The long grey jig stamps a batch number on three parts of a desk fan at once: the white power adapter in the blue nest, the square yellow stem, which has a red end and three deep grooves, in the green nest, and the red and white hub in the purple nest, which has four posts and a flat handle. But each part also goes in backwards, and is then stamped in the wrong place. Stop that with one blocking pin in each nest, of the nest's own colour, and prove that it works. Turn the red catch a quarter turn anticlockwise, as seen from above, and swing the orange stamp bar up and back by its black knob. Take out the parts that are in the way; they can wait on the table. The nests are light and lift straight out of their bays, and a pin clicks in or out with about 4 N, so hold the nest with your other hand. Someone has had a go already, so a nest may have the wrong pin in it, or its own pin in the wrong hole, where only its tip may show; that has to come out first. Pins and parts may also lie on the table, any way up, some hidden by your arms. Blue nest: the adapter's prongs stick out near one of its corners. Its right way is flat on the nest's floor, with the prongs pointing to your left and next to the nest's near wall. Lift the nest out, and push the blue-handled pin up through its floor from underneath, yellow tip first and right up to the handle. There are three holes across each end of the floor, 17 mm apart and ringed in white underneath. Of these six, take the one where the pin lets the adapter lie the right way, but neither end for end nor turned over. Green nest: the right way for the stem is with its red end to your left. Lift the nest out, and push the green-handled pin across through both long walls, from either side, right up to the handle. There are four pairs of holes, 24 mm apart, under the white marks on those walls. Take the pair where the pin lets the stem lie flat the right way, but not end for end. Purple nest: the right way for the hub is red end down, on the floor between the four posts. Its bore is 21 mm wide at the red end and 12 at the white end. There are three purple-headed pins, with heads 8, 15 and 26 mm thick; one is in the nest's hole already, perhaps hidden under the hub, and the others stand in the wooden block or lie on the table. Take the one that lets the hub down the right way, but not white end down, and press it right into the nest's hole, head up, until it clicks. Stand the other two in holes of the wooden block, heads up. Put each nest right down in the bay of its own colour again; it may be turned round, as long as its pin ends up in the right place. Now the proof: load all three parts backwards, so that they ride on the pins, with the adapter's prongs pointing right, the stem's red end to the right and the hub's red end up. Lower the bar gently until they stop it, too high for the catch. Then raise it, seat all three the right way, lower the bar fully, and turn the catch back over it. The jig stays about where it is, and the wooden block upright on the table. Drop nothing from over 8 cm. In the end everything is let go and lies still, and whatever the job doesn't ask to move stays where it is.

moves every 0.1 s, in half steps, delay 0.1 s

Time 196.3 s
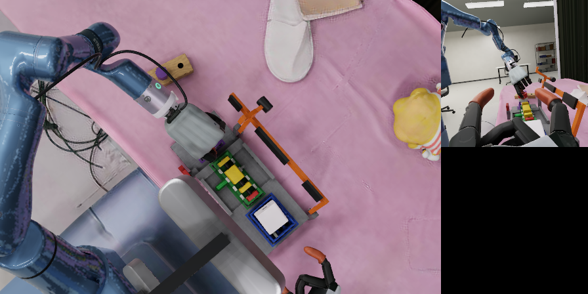C582 R536793242438482576576510564062e548754152 L494822304520596517564500423043e435723317

R473500552506486497500 L501478501
R471502560505486494500 L503474503
R472500553505488494500 L503478503
R471500552506488497500 L504470496493496490490
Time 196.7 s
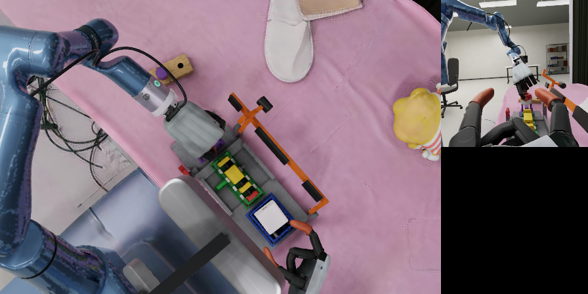C582 R530793253430482569570505572062e549757161 L494818304520596517564500423043e434720317

R467500559507486496500 L507460487484494482490
R471500552506486497500 L507462487485494484490
R466498551506486497500 L511464483487494482490
R459496555508484494500 L513458474484492479490
